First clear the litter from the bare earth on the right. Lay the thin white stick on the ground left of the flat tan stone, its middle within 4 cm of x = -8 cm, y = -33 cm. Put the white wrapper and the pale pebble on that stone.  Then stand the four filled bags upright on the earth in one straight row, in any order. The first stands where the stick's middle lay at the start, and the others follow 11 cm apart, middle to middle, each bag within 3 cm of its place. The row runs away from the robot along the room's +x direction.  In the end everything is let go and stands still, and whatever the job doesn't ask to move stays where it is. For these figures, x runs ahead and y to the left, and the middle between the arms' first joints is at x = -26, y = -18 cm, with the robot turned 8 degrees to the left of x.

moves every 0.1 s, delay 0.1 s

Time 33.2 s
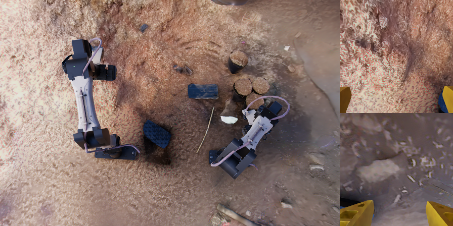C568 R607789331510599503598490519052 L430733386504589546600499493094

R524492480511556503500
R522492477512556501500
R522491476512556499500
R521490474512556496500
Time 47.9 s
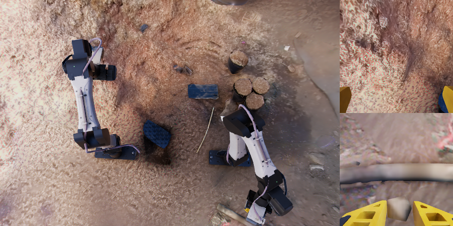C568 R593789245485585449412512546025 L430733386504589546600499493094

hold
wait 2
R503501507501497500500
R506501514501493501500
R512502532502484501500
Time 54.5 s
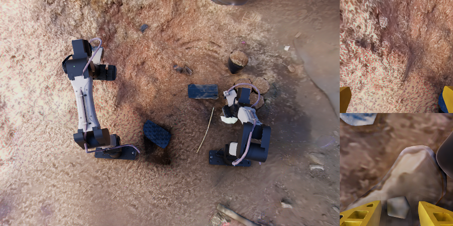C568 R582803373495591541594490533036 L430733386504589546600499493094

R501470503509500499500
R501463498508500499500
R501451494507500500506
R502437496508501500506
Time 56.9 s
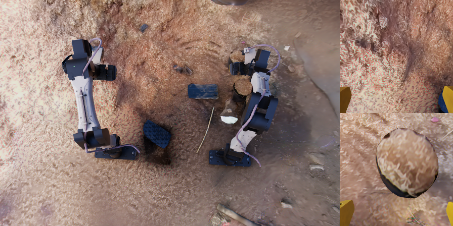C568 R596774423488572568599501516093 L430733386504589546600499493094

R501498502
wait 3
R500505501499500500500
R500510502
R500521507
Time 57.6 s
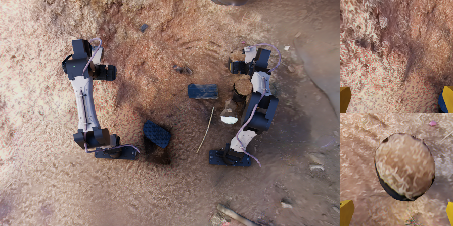C568 R597774424488572569599501516093 L430733386504589546600499493094

R500530510498499501500
R498537513497499501500
R496539515497499501500
R494528519
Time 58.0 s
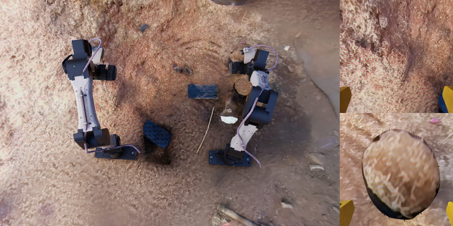C568 R598785429488572569599501516093 L430733386504589546600499493094

R493519521500500500500
R491510522
R490507520
R492507517
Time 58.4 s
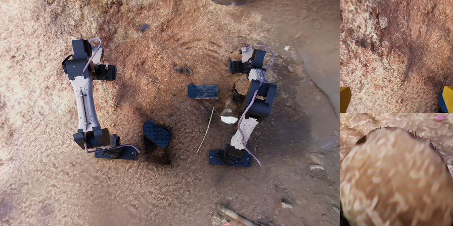C568 R597790436487571569599503516093 L430733386504589546600499493094

R494507514
R495506510
R496505507
R497504504
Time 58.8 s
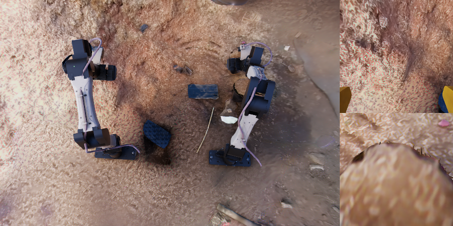C568 R596792440486571569599503516094 L430733386504589546600499493094

R497503502
R497503501
R497503501
R497503501499501497495
R497503501499501498495
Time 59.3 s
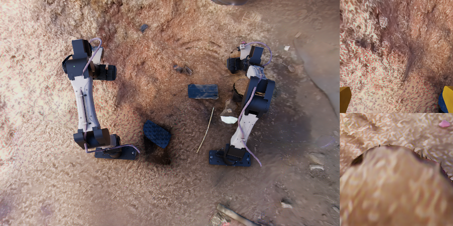C568 R596792441486571569599503516092 L430733386504589546600499493094

R498502501499501498490
R500502500499501499490
R501501500499500499490
R502501500499500499490
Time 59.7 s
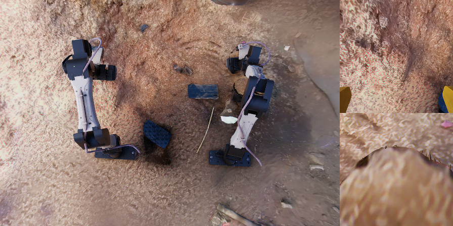C568 R595792441487571569599502516081 L430733386504589546600499493094

R502501500500500499490
R501501499500500500490
R501501499499500500490
R501501499499500500495
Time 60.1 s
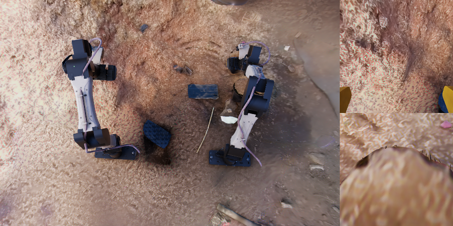C568 R595792441487571569599502516078 L430733386504589546600499493094

R501501499500500500495
R501499498500500500495
R501497497499500500505
R501488494
R502479491
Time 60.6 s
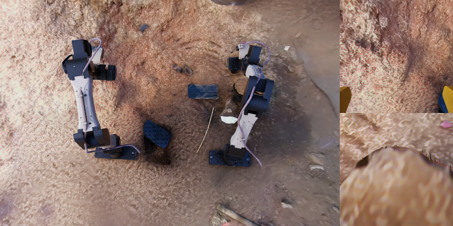C568 R595792441488572568599502516078 L430733386504589546600499493094

R502469487
R502458485
R503455489504500499500
R503452496508499499500
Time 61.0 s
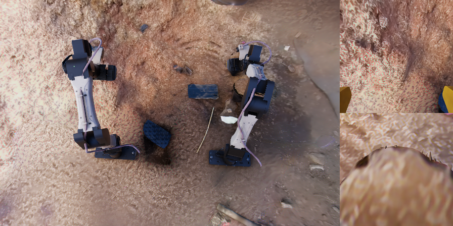C568 R595791436488578562599504515078 L430733386504589546600499493094

R503454501510499499500
R502457502510499499500
R501461502509498500500
R501463502509498500500
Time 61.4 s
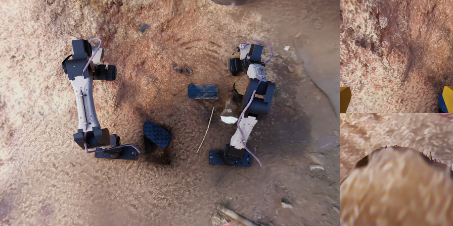C568 R596789436489577563599503514078 L430733386504589546600499493094

R501462502509498500500
R501462503509498500500
R499466503508498500500
R498474503507498500500
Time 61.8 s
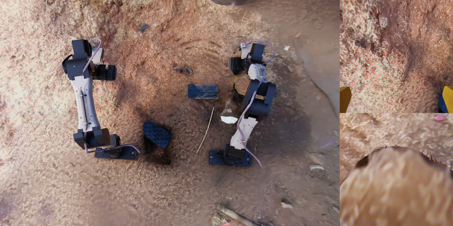C568 R597785436490575565599502514078 L430733386504589546600499493094

R497486502504498501500
R498495502
R499499501
hold
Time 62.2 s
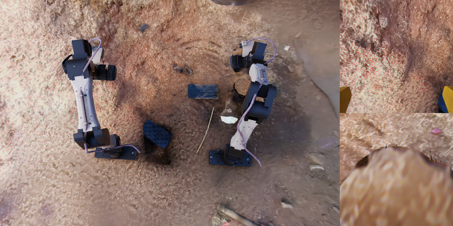C568 R596780436488572568599502516078 L430733386504589546600499493094

hold
hold
R508500500500503500500
R515500498500505500500
R535500494500511500500
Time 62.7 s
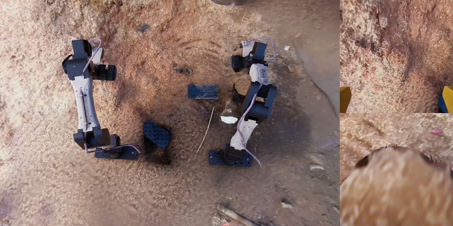C568 R597780436488572568599502515078 L430733386504589546600499493094

R550500490500516500500
R567500485500522499500
R576502481499527499500
R580504478498529500500
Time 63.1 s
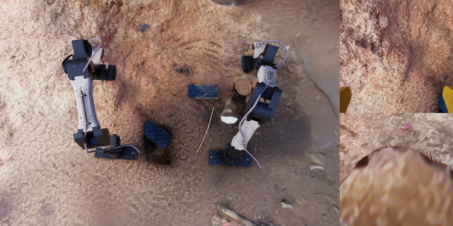C568 R614779433499571570600501500078 L430733386504589546600499493094

R581506477498530500500
R580507476497530500500
R580508476496530500500
R580514474495530501500
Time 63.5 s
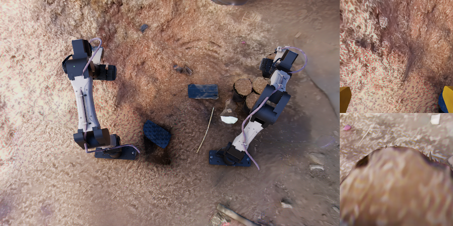C568 R640777424520571568596501471078 L430733386504589546600499493094

R578526469492530504500
R569538470490527505500
R561542474491524505500
R543544485492518504500
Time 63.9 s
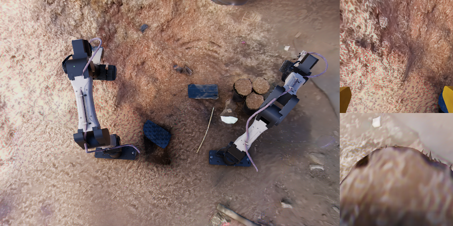C568 R664777415537572559584501446078 L430733386504589546600499493094

R528546492493513504500
R515545497494509503500
R508542500495506503500
R505534500496505502500
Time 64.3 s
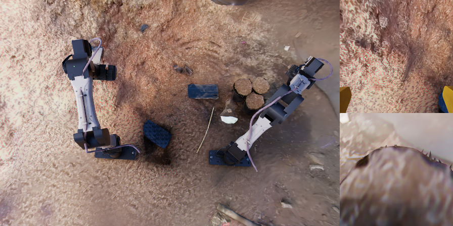C568 R673785413541575552578501438078 L430733386504589546600499493094

R503529498496504501500
R503525498496504501500
R501525496496504502500
R500527495495504502500
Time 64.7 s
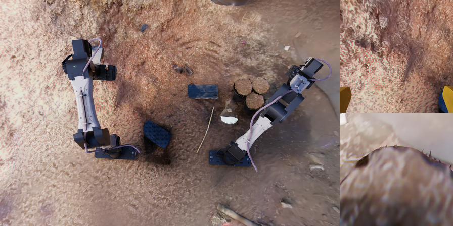C568 R674786414541574553578501438078 L430733386504589546600499493094

R500527495495504502500
R500527495495504503500
R499526495495503503500
R499519495496502502500
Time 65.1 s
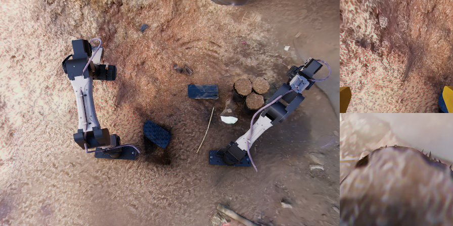C568 R675790413542576550577501436078 L430733386504589546600499493094

R498510497
R498503498
R499503497
R499503497
R499503497
R499503497
R499503497
R499503497
R499503498
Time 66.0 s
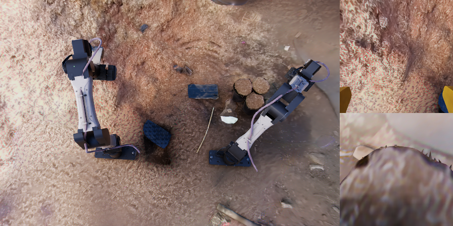C568 R675792413542576549576500435078 L430733386504589546600499493094

R499503498
R499502498
R499502498
R499502498
R499502498
R499502498
R499502498
R499502498
R499502498
R499502499
R499502499
R499502499
R500502499
R499502499
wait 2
R500501499500500501517
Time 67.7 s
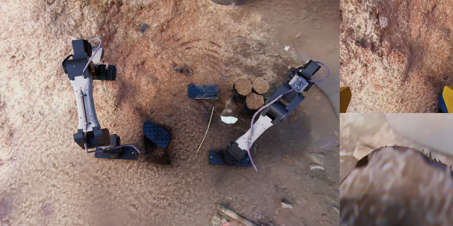C568 R675792413542576549576500435078 L430733386504589546600499493094

R500501499500500500517
R501497503501500499510
R503490508504499499500
R503490508504499499500
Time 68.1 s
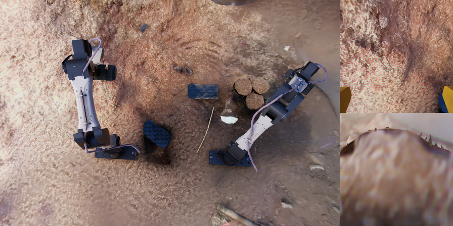C568 R674795410542579545575498434094 L430733386504589546600499493094

R503490509504499499500
R502491509504499499500
R503491508504499499500
R502492506503499499500
R501495504
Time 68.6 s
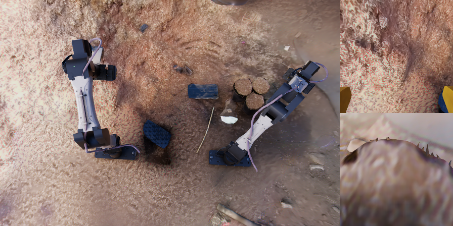C568 R675793411543577547575499434094 L430733386504589546600499493094

R500498502
R500499502
hold
hold
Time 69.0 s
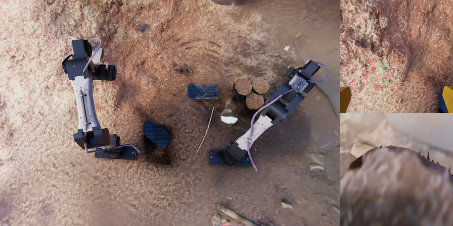C568 R675793412542577548576499434094 L430733386504589546600499493094

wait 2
R499501499
R497500499
R494500496
R491499492
R485496485
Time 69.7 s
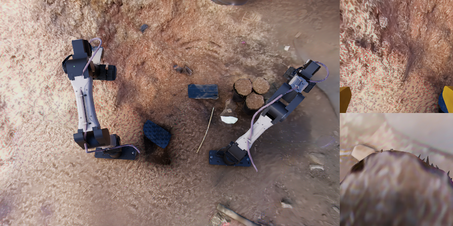C568 R675792412543576549576499434094 L430733386504589546600499493094

R479492479
R477477476
R477467474500500500500
R476457475
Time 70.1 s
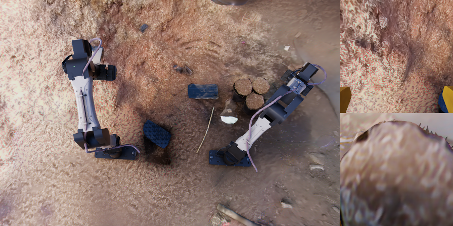C568 R669789407542577548576499435094 L430733386504589546600499493094

R476454475500498500500
R469460471500493500500
R462468467500488500500
R447485458500480500500
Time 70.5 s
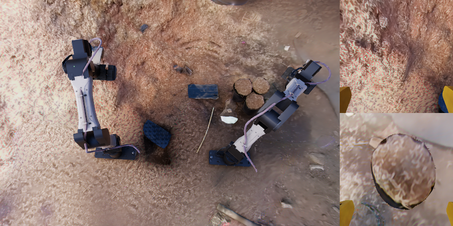C568 R661773400541575552579500438094 L430733386504589546600499493094

R438498451500474500500
R430507446500469500500
R427508448501466500500
R424509448502464500500
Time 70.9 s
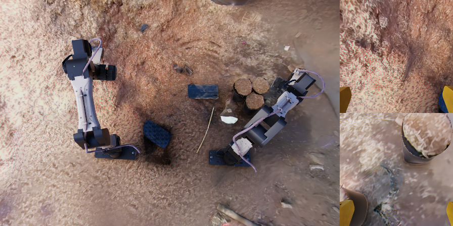C568 R641771384526574561592500460094 L430733386504589546600499493094

R423509448503464500500
R428509452503466500500
R434508457504468500500
R450507470504474500500
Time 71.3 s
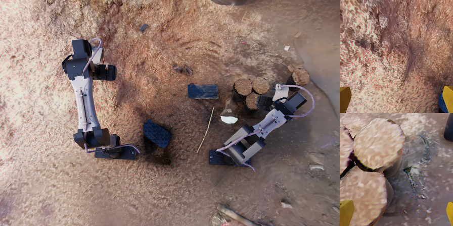C568 R621771369508574567599502486094 L430733386504589546600499493094

R463508480504480499500
R477508489503487500500
R483510492501492502500
R488510494500496503500
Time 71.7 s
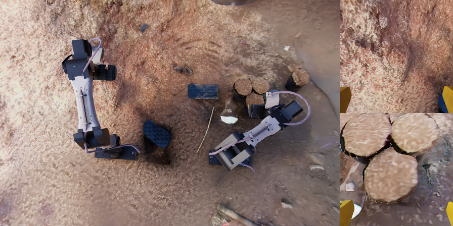C568 R613770364498571571600498505094 L430733386504589546600499493094

R489511494499497504500
R489511494498498504500
R490511494498499504500
R492508495499499503500
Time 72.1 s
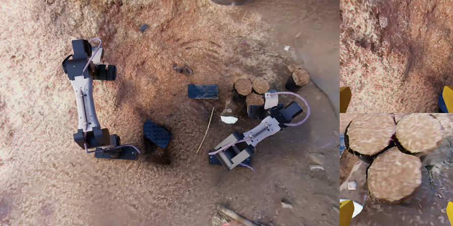C568 R611772363495571570600500507094 L430733386504589546600499493094

R495504497
R498502499
hold
hold
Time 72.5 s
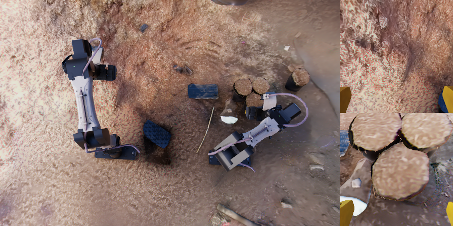C568 R610773363494571570600501508094 L430733386504589546600499493094

R498506500
R497511501499500501500
R497521505
R498528509499500501500
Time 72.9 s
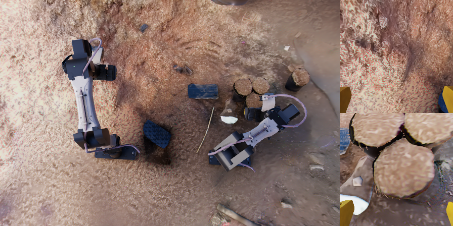C568 R610776363494570571600501508094 L430733386504589546600499493094

R496534514497500502500
R496536517497501503500
R498529520497502502500
R499523520496504502500
